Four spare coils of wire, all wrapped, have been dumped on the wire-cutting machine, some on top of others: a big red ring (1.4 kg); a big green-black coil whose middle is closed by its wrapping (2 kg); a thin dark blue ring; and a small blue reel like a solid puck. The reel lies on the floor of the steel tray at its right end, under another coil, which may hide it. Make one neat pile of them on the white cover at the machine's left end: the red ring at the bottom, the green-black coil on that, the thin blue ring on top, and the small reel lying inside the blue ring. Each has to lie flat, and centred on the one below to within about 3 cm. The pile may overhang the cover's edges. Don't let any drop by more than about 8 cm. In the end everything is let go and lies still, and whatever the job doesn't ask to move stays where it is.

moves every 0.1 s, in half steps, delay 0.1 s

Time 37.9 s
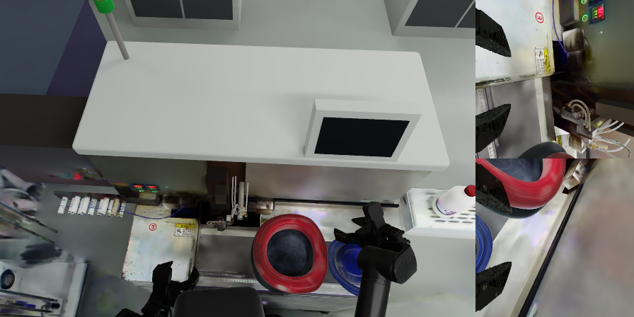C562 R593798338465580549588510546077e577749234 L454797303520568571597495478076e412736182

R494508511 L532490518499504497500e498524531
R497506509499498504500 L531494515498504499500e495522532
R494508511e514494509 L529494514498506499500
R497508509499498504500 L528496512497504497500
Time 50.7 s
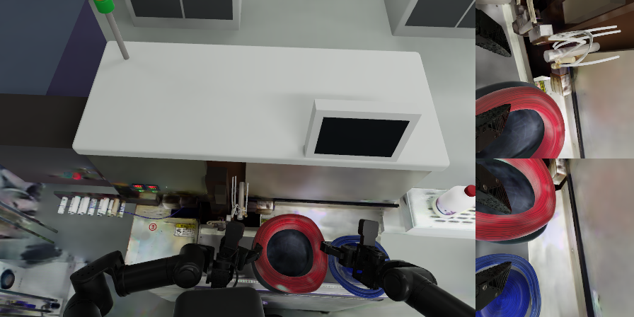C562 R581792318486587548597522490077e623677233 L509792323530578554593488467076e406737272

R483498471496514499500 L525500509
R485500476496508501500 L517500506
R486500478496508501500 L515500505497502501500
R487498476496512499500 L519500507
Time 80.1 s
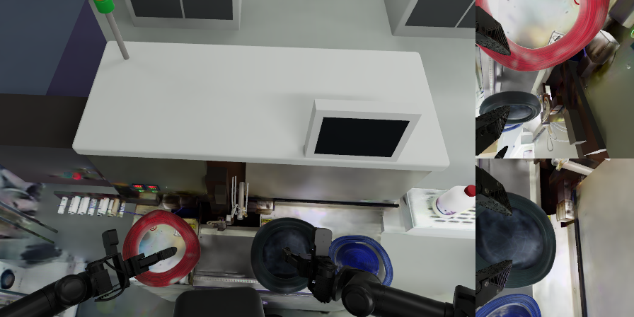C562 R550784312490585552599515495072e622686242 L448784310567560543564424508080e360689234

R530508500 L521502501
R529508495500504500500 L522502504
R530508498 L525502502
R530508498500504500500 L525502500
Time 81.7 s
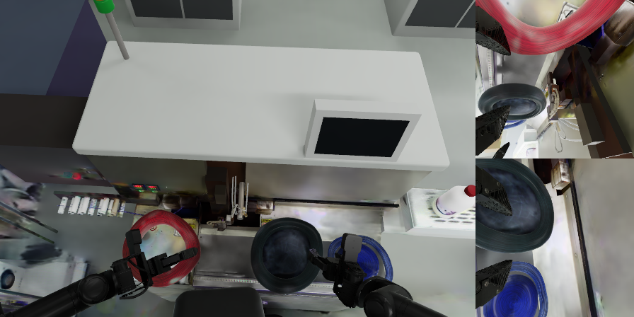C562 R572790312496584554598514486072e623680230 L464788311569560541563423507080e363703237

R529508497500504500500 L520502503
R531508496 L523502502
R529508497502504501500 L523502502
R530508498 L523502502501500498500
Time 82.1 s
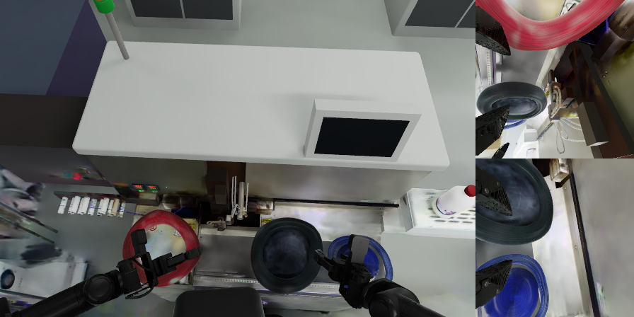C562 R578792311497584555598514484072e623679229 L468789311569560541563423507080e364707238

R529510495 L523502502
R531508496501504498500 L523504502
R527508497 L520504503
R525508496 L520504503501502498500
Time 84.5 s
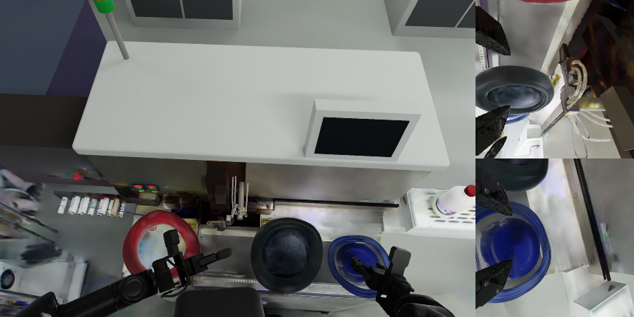C562 R612803307504583556596513474072e623676224 L493795312571558540561421506080e377727244

R525512496 L520502503
R525510496502502501500 L522502504
R523510495 L520502503501502498500
R522512493 L520504503
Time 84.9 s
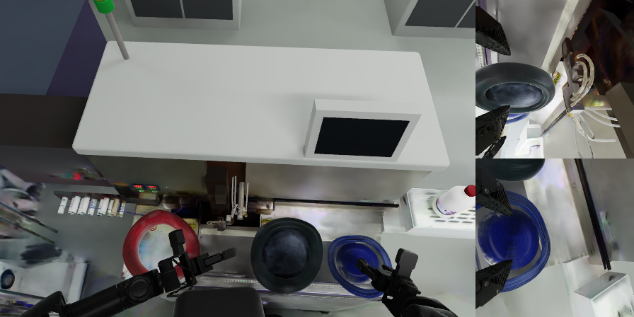C562 R617804306504583556595513473072e623677225 L496796312571557540560421506080e379730245

R525512496 L520504503
R527510497500502500500 L523502502
R527510497 L522502504
R525510496500502500500 L520504503
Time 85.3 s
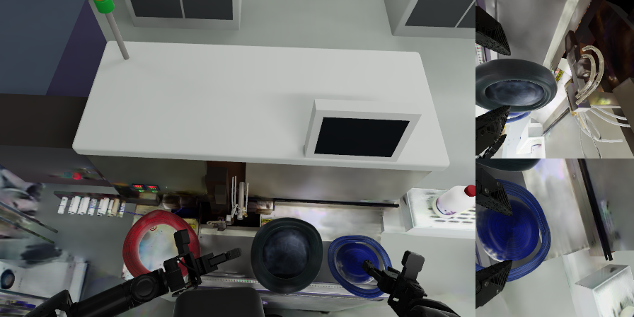C562 R622806305505583556595514472072e623678225 L500797312572557540560420506080e382733246

R525512496 L520504503
R522512497501502498500 L520504503499500497500
R523510495 L520502503
R519510494 L518502502
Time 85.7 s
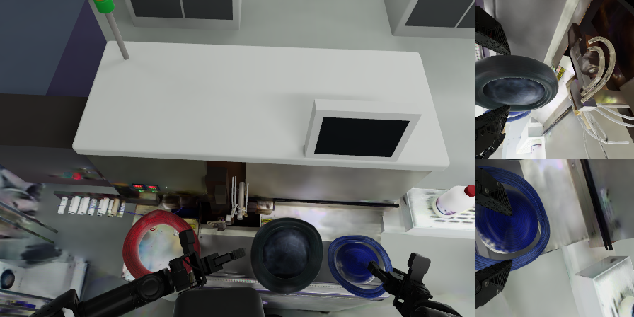C562 R628808304506582556595513471072e623679226 L504798313572557539559420506080e385735247

R520508497502502501500 L518502502
R515508499 L516502503
R513508498 L514502503
R513506498 L511502504
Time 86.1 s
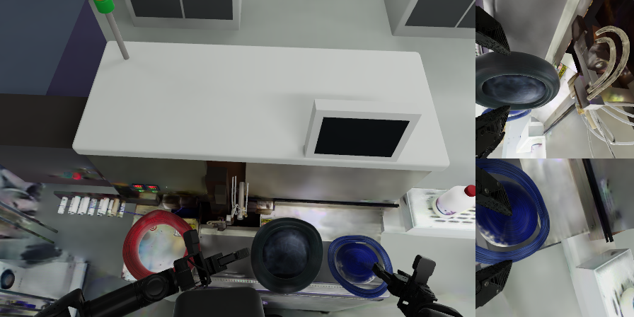C562 R632810303507582557594513469072e623679227 L508799313573556539559420506080e387737248

R511506498 L509500503
R509506499 L509500503
R506506500 L509500503
R506504500500502500500 L508500503
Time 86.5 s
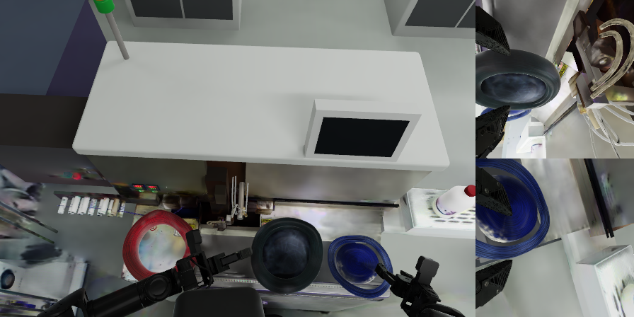C562 R635811303507582557594513469072e623680228 L510799313573556539559420506080e389738248

R507504498 L508500503
R506504500 L506500502
R506504500 L508500503
R504504499 L506500502
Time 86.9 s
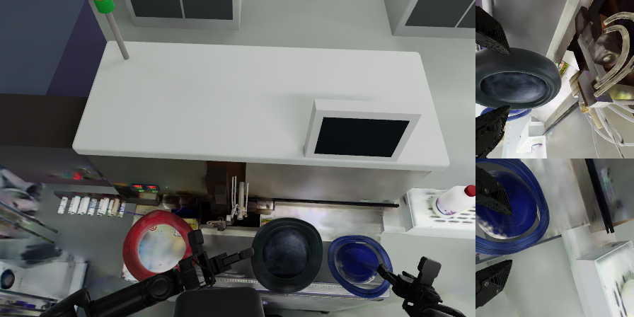C562 R637812302508582557594513468072e623681229 L511800313573556539559420506080e390739248

R506504500 L508500503
R506504500 L508500503501502498500
R504504499 L508500503
R504504499 L506500502
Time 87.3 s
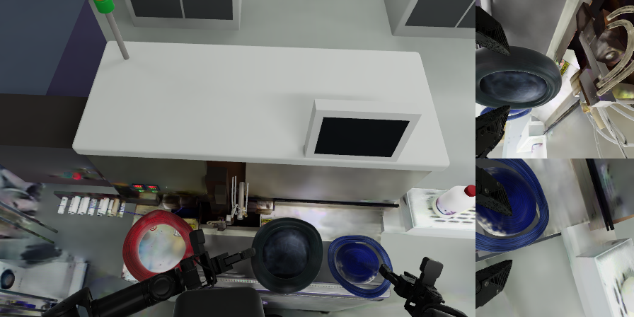C562 R639812302508582557594513468072e623681229 L512800313573556539559419506080e391740249

R504504499 L508500501
R506504500500502500500 L508500501
L506498502
hold
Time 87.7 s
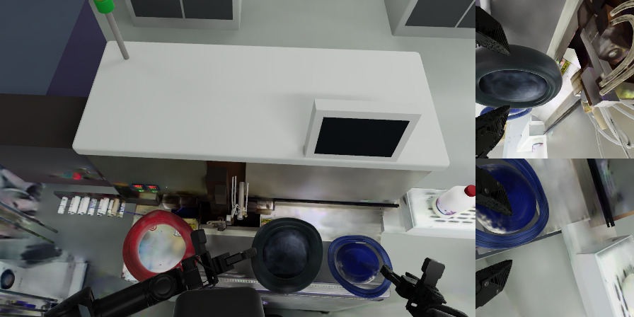C562 R640813302508582556594513467072e623681230 L513800313573556539558419506080e391740249

hold
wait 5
R499510502499500502485
R501520503499500502485
R499522502500498500487
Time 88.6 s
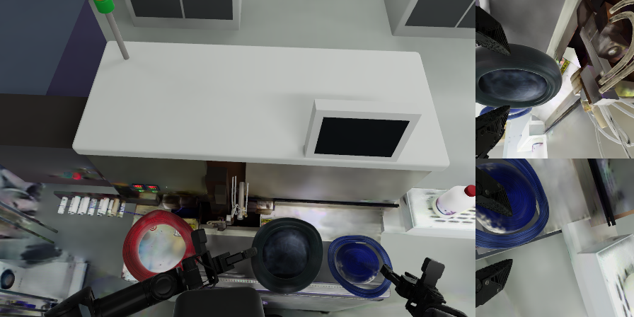C562 R640814302508582556594513467066e623682231 L513800313573556539558419506080e392740249

R500522500500498500494
R500520500
R499518502
R497516501
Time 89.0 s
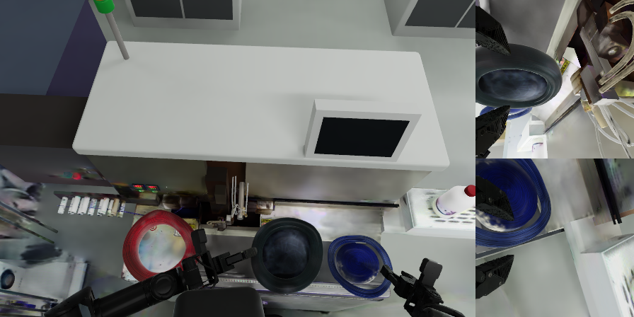C562 R641818303508582556594513468057e623685234 L513800313573556539558419506080e392740249

R497510501
R498510499
R500510500
R498512499
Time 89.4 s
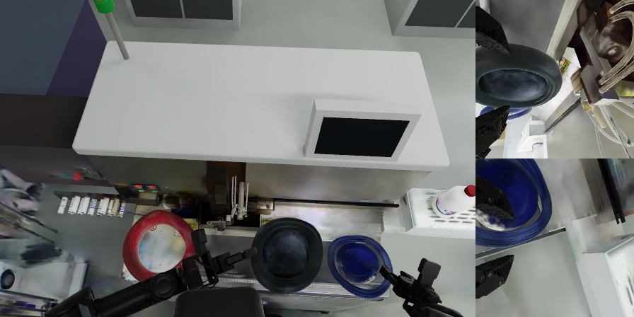C562 R641820303508582557594513468057e623687236 L513800313573556539558419506080e392740249

R498510499
R496510499
R498510499
R497510501
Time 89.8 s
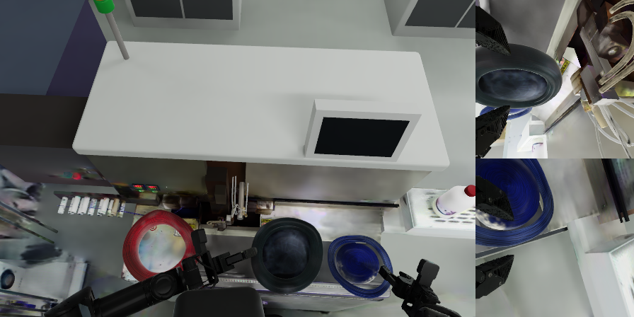C562 R641822303508582556594513468057e623689237 L513800313573556539558419506080e392740249

R497510501
R498510499
R498510499
R498508499
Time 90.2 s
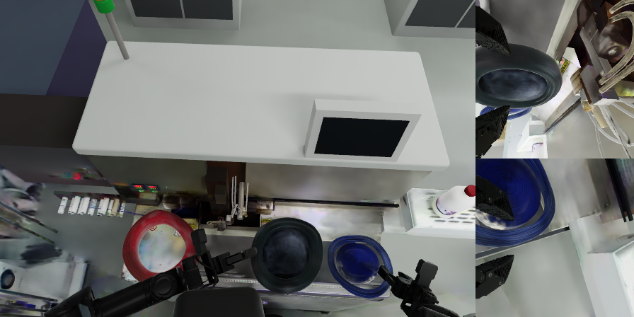C562 R641824303508582556594513468057e622690239 L513800313573556539558419506080e392740249

R498508499
R498508499
R498504499
hold
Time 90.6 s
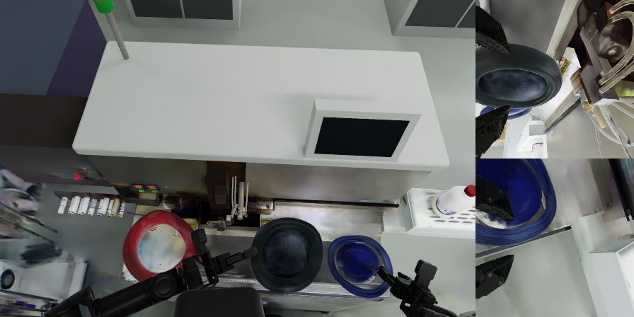C562 R641826303508582556594513468057e622691240 L513800313573556539558419506080e392740249

hold
hold
R498500499499500502460
R500500500499500502460
R501498503500500500460
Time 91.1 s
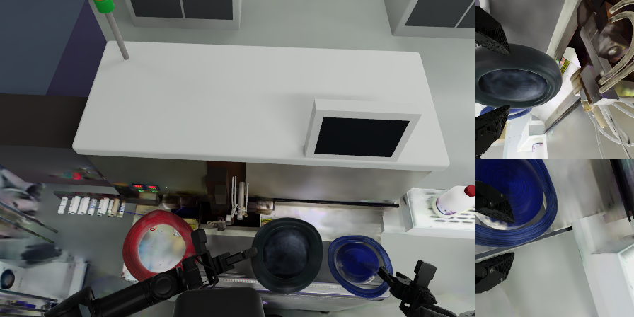C562 R640826302507583556594514468031e622691240 L513800313573556539558419506080e392740249

R501498503500500500469
R501498503502502501470
R501498503502500501470
hold
